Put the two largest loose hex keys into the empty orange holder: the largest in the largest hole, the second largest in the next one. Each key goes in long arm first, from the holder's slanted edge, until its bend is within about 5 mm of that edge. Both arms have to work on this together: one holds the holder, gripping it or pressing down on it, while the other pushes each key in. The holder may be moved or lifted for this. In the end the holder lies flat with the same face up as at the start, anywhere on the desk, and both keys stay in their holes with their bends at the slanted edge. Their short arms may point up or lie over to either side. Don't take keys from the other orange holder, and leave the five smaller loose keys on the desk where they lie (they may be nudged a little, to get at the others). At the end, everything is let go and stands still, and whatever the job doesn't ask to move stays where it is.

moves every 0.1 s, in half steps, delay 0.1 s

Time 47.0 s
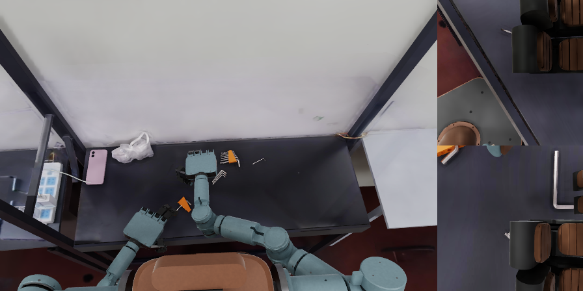C563 R478806377497596472464473411077e542747301 L450810320498598482507519598117e386774222

R502512498500502498500
R502508500
R500504502
R500506500
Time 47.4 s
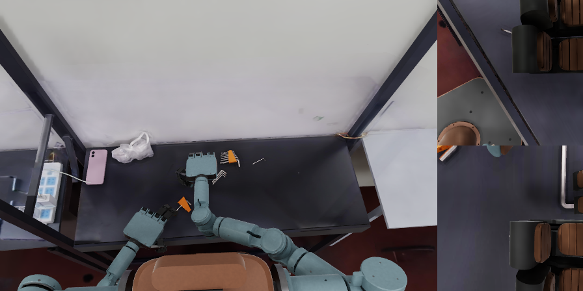C563 R478809376497596472463473411077e541746300 L450810320498598482507519598117e386774222

R500508498
R500506500500502500500
R500506500
R500504500
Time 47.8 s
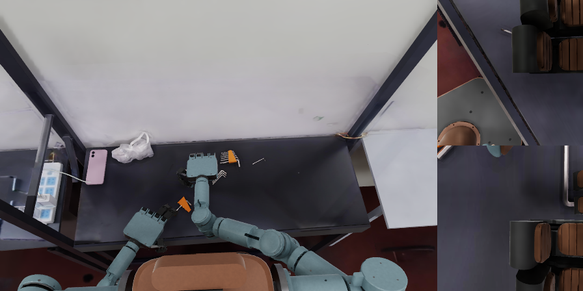C563 R478810376496596472462473412077e540746300 L450810320498598482507519598117e386774222

R500504500
R500504500
hold
R500504500
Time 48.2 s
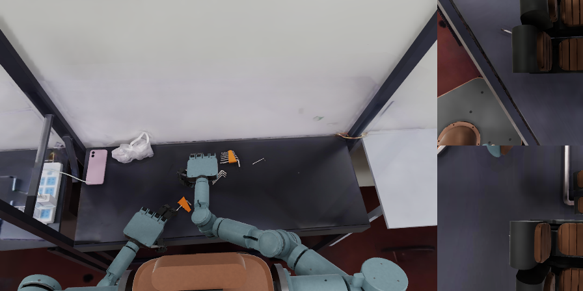C563 R479811376496596472461473412077e539745300 L450810320498598482507519598117e386774222

R500504500
R500504500e496490506
R500504500
R500502502
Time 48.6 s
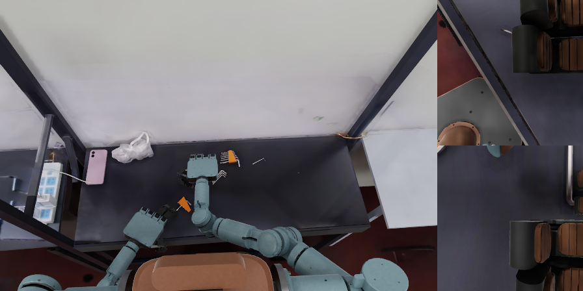C563 R479812376496596472461473412077e538744300 L450810320498598482507519598117e386774222

R500504500
R500504500
R500504500
R498504500
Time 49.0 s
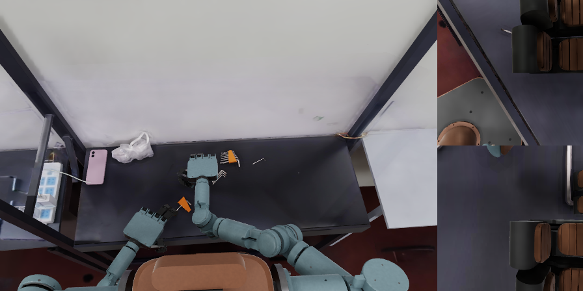C563 R479813376496596473461473412077e538744300 L450810320498598482507519598117e386774222

R498504500
hold
hold
hold
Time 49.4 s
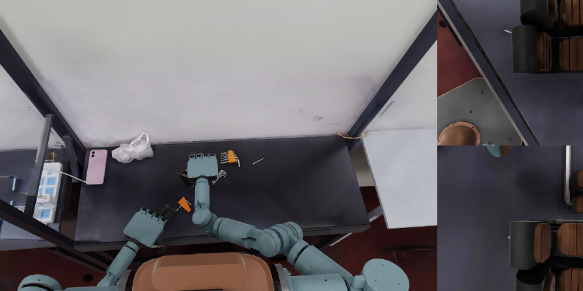C563 R479813377496596473462474411076e539743302 L450810320498598482507519598117e386774222

hold
R504500492500488500500
R511500483500476500500
R521496491500474500500
R517498489500474500500e571506550
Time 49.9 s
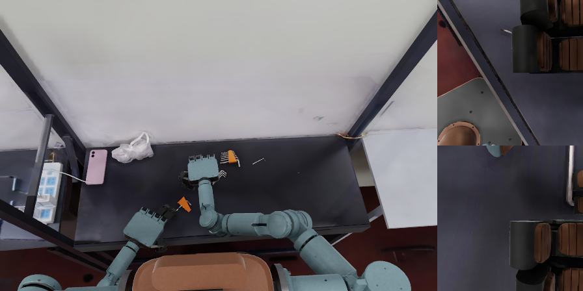C563 R479813374499596473473474407077e547739313 L450810320498598482507519598117e386774222

R517500487500476498500e572522536
R519506485498478500500
R517502487500474500500
R519502487500474500500
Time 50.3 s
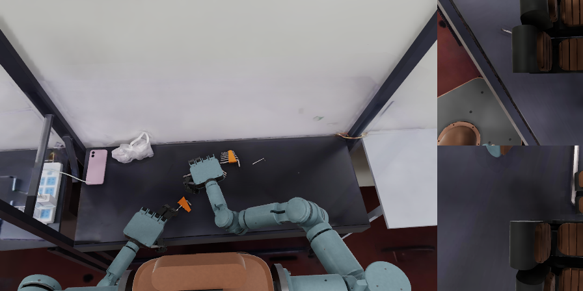C563 R482812370505596474494474404079e563740322 L450810320498598482507519598117e386774222

R519502489500476500500e565522513
R517502489500474498500e570532508
R517502489498476502500
R519504489498476500500
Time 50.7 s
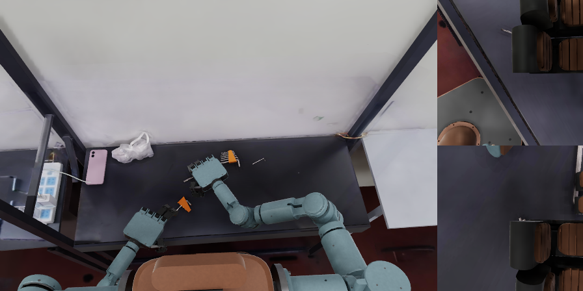C563 R485813368510596475511474404078e574742326 L450810320498598482507519598117e386775222

R514502493500480498500 L503502510500504500500
R512500497502484500500e540526492 L507504518500506500500
R510500499500486500500e541536486 L507502522500506500500
R506500494498490502500 L505502518
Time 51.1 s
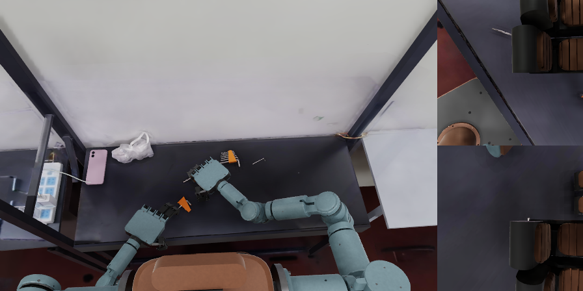C563 R487814364515596476528472408078e583744326 L451811323498598481511519598117e383776228

R506502496500492500500 L505500516502504500500
R506502498500492500500 L505502516500506500500
R506500498500490500500e521524487 L503502516
R508500498500492500500e521528483 L503502514502504500500
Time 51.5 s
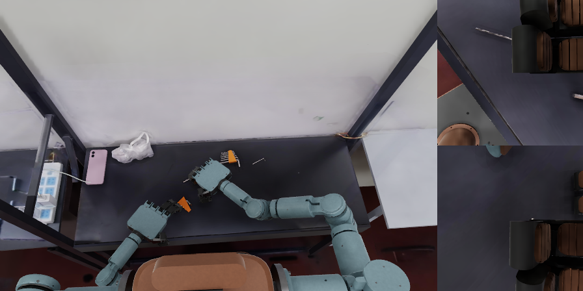C563 R488814364518596478535473410078e587747325 L452811326497598481514519597117e380778234

R504500498498496502500 L503502510
R504502498500494500500 L501502510
L502500508500502500500
L502500506e489502519
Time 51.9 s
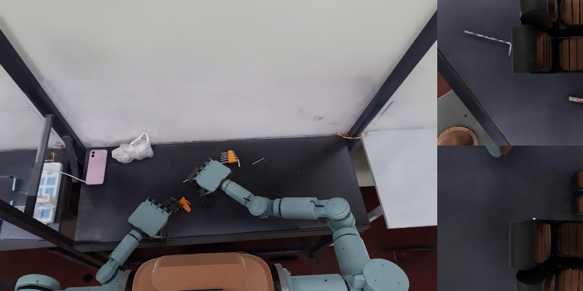C563 R489814363517596478538473412078e590749324 L453812328497598482515518597117e379779237

Re505518486 L502502508
Re505522484 L502502508500502500500
L502500506
L502500506500502500500
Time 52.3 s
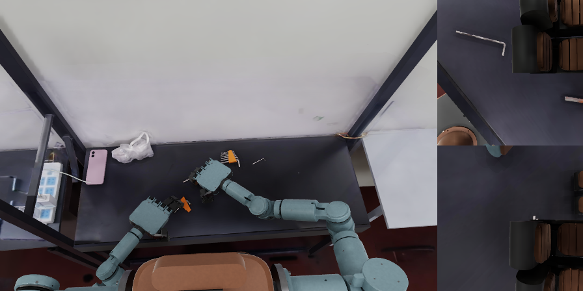C563 R489814363518596478538473412078e590752322 L453812330497598482517518597117e377779241

L502500506
L502500506500502500500
L502502504
Re503512490 L502500504
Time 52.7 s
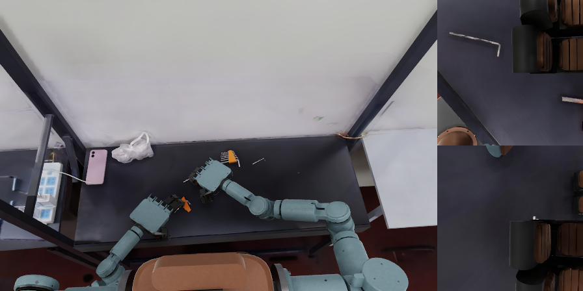C563 R489814363517596478538473412078e591752322 L454812331497598482518519597117e377779243

Re503514488 L502500504500502500500
L502500504
L500500506
L500502504
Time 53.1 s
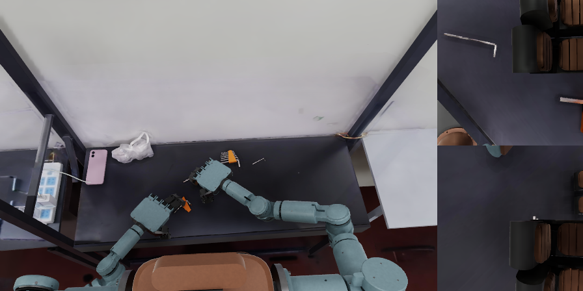C563 R489814363518596478538473412078e591754321 L454812332496598482519519596117e376779244

L502502504500502500500
L502500504
L500500504
hold
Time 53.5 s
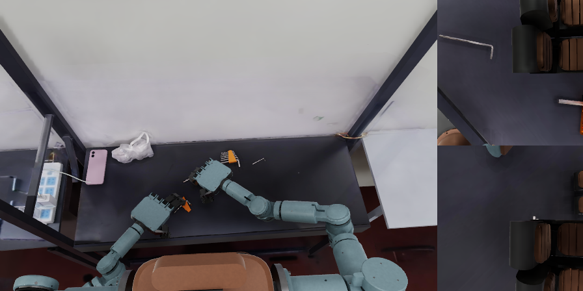C563 R489814363518596478538473412078e591754320 L454813332496598482519519596117e376779246

Re502508494
Re502508494
hold
hold
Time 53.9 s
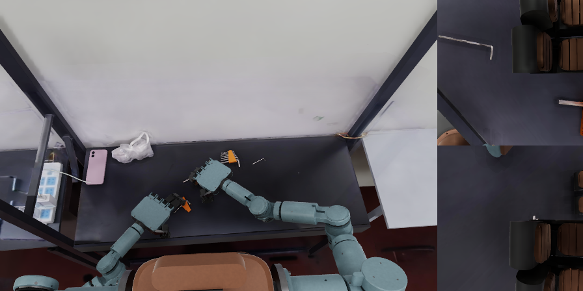C563 R489814363518596478538473412078e591755320 L454813333496598482519519596117e376779246

hold
R500488500
R500476500
R500482500
R498492506
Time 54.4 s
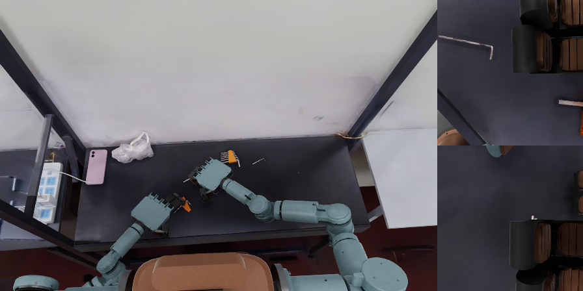C563 R489811363517596477538472412078e591753321 L454813333496598482519519596117e376779246

R495496510502500500500
R493496512e492512492
R493496510502502500500e493512490
R494496506
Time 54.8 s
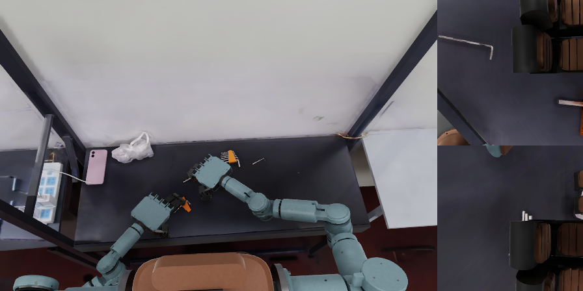C563 R488810365518596479538474411078e590753321 L454813333496598482519519596117e376779246

R496498506
R498500506502502500500
R496498506
R496498506
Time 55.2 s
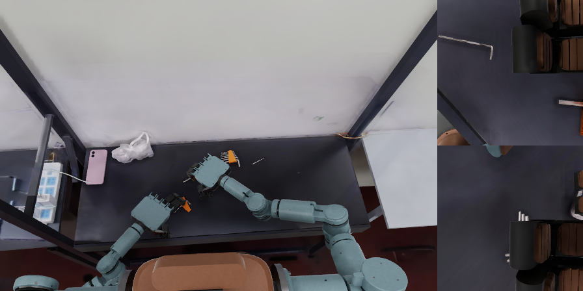C563 R487810366517596480537475411078e589754320 L454813333496598482519519596117e376779246

R498498506
R498498504502500500500e496510492
R498498504e497512490
R496498504
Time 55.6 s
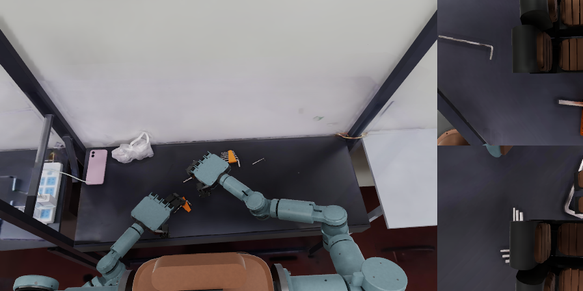C563 R487809368517597481536476410078e588755320 L454813333496598482519519596117e376779246

R498500504500502502500
R498500504
R498500502
R498498504
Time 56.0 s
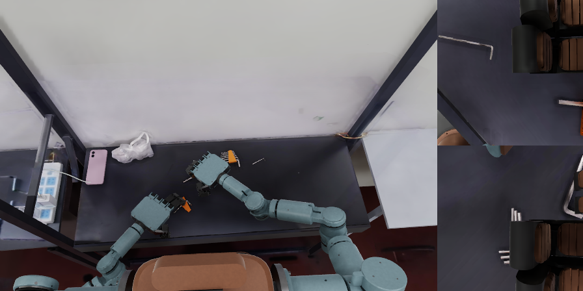C563 R486809368516597481536476410078e587756319 L454813333496598482519519596117e376779246

R498498506502502500500
R498498504
R498498502
R498500504
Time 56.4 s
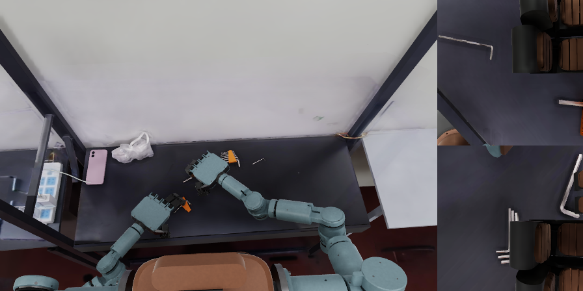C563 R486809369516597481535477410078e587756319 L454813333496598482519519596117e376779246

hold
hold
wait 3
R502504500 L502502502
R504508500 L502504502
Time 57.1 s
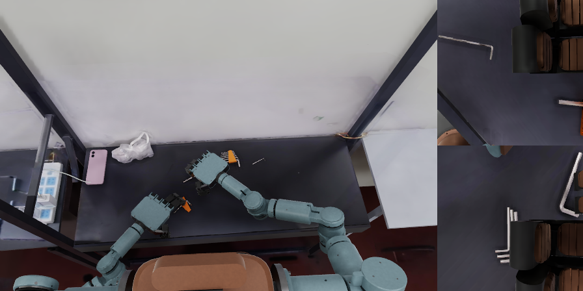C563 R486809369516597481535477409078e586756319 L454813333496598481519519596117e376779246

R504508500 L500504500
R504506500 L500504500
R504506500 L500504502
R504506500 L500504500
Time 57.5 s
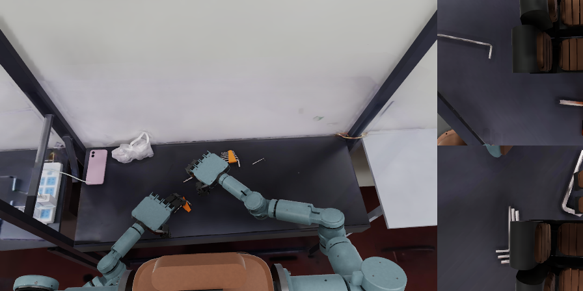C563 R486810369516597481535477409078e586757318 L454814333496598481520519596117e376779246

R504506500 L500504500
R504506500
R504504500 L500502500
R502504500 L500502500
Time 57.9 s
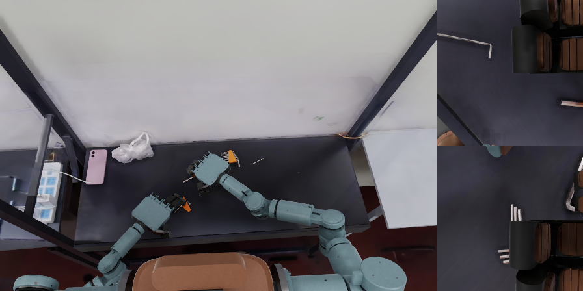C563 R487811370516597481535477409078e587757317 L454814333496598482520519596117e377779245

R500504500 L500504500
R500506498
R502506500 L500504500
R500504500 L500504500
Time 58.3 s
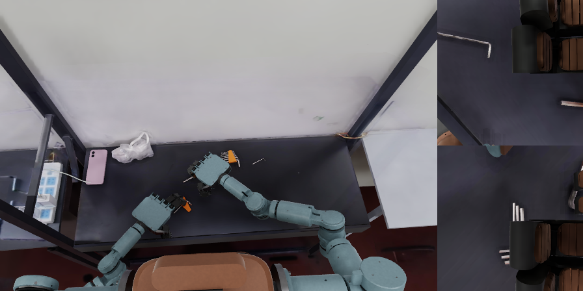C563 R487812370516597481535477409078e587758317 L455815333496598482520519596117e377779245

R500504500 L500504500
R500506500 L500504500
R500506500 L500504500
R500504500 L500506498
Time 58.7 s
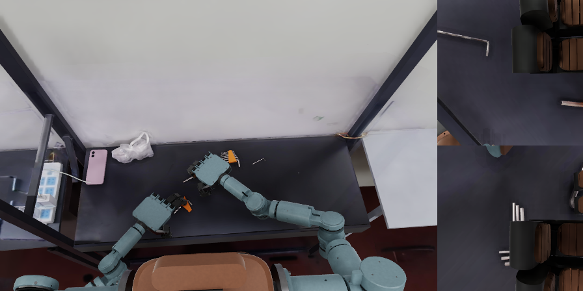C563 R487813370515597481535477409077e587759316 L455815333497598482520518596117e378780245

hold
hold
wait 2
R504502494500492500500
R509504490500486500500
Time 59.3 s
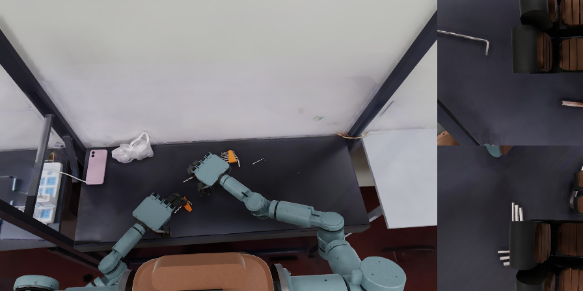C563 R487813369516597482538477410077e587759316 L455815333497598482520518596117e378780244

R510504495500490498500
R508502494500490500500
R508500492500486500500
R508502492500488500500
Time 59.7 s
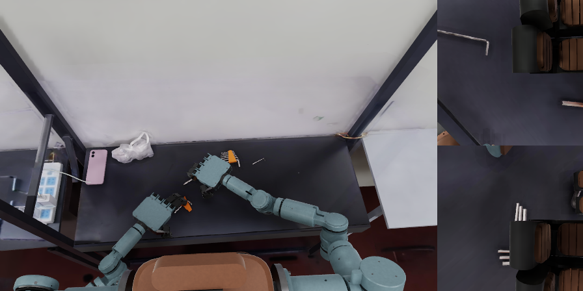C563 R489813368518597484546478414079e590760315 L455815333497598482520518596117e378780244

R508502494500490500500
R506500494500490500500
R506500494500490500500
R504500494500492500500
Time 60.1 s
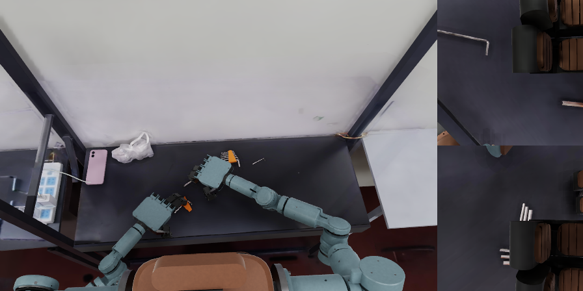C563 R490814366519597485552477418078e591762313 L455815333497598482520518596117e378780244

hold
R502500498500496500500
R504500496500494500500
R504500496500494500500
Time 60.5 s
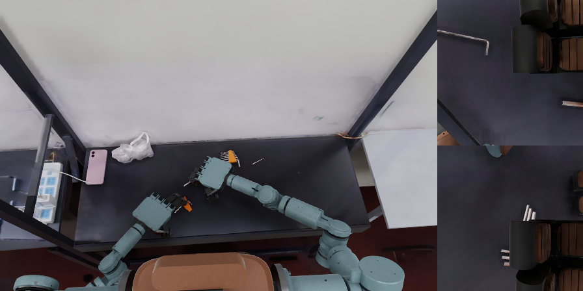C563 R491814365520597486556477420078e592764312 L455815333497598482520518596117e378780244

R502500498500494500500
R502500498500496502500
R502500496500496500500
hold
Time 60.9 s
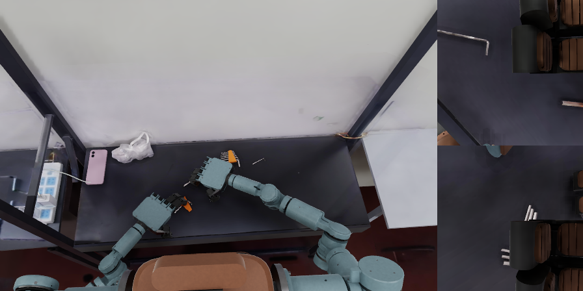C563 R492814364520597487559477423078e591765310 L455815333497598482520518596117e378780244

R502500500500496500500
R504500498500494500500
R504500496500494500500
R504500496500494500500
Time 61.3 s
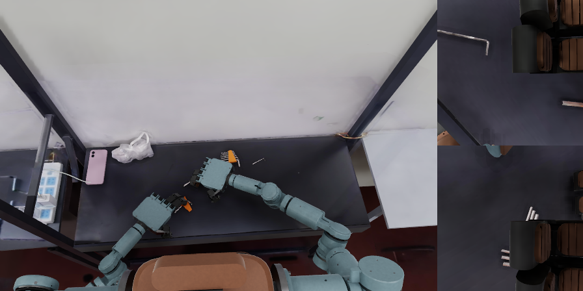C563 R492814364521597488562477425078e591765310 L455815333497598482520518596117e378780244

R502500498498494500500
R502500498500494500500
hold
hold
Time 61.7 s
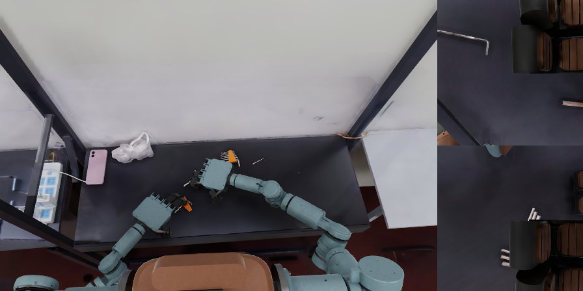C563 R493814364522597489565477428078e592765310 L455815333497598482520518596117e378780244

hold
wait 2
R500486500
R500476500
R502482500
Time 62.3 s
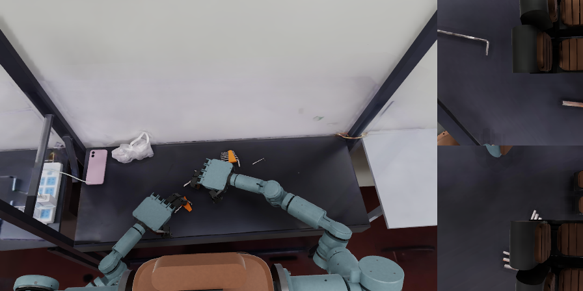C563 R493813363522597487565476428078e592764311 L455815333497598482520518596117e378780244

R490492503502508500500
R478498505502518502500
R478500503502518502500
R482502501502516500500
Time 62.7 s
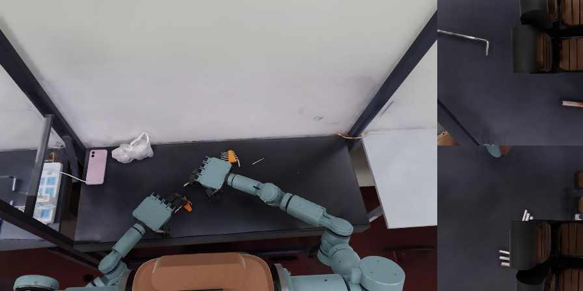C563 R490811364520597486558477422078e593762314 L455815333497598482520518596117e378780244

R482502501502516498500
R484498505502514500500
R486504499502510498500
R486500503502512500500
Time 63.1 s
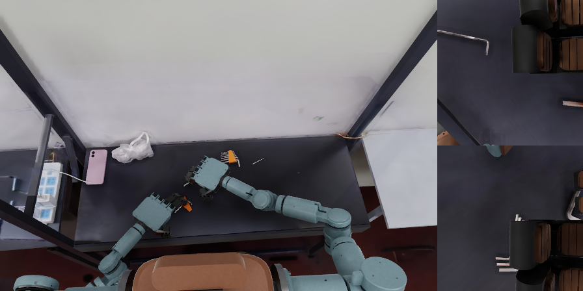C563 R487811365518597485549478415078e591756318 L455815333497598482520518596117e378780244

R484498499500510500500
R486500499500510500500
R488500499502508502500
R490500499500508502500
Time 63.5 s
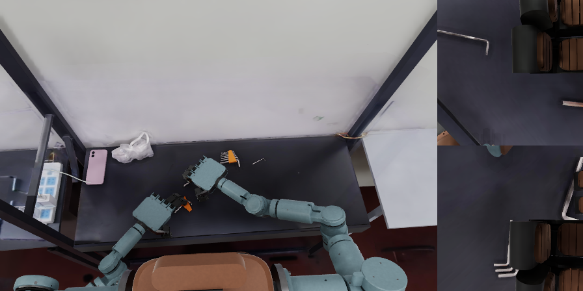C563 R484811365516597485542479412078e587755320 L455815333497598482520518596117e378780244

R490500501500508500500
R492498500
R492500500500504500500
R494500502500506500500
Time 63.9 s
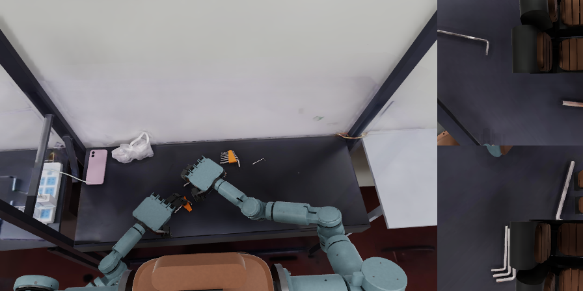C563 R481810365515598484537480409078e584755319 L455815333497598482520518596117e378780244

R494498500500504500500
R494500500500504500500
R494500500500504500500e491512489
R494500500500504500500e493512490
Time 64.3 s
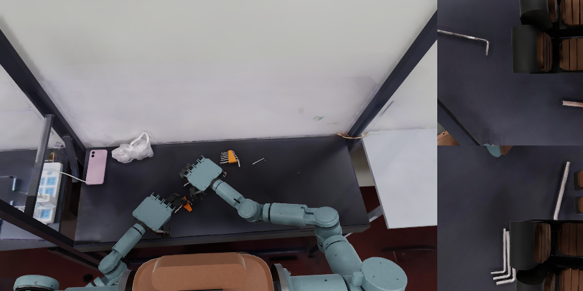C563 R480810365515598484535480408078e582756318 L455815333497598482520518596117e378780244

R492500498500504502500
R494500500500504500500
R496500500
R496500500500504502500
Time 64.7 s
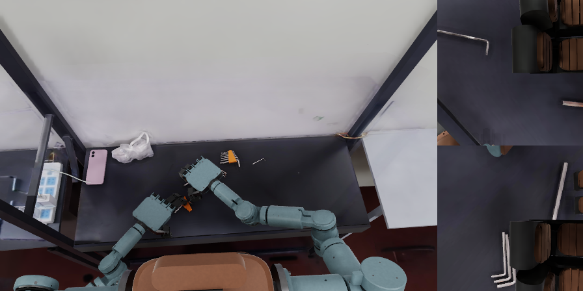C563 R479810365514598483532480407078e580757317 L455815333497598482520518596117e378780244

R496500502
R494500500500504500500
R494500500
R494500500502504500500
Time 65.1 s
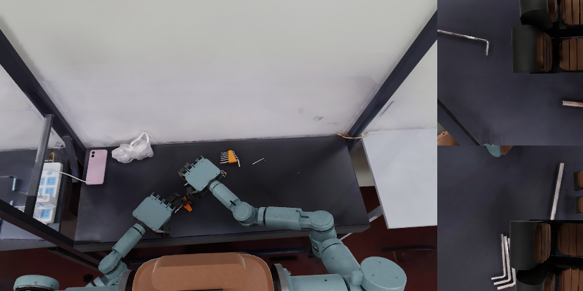C563 R478810365513598483529480407078e578757316 L455815333497598482520518596117e378780244

hold
hold
hold
hold
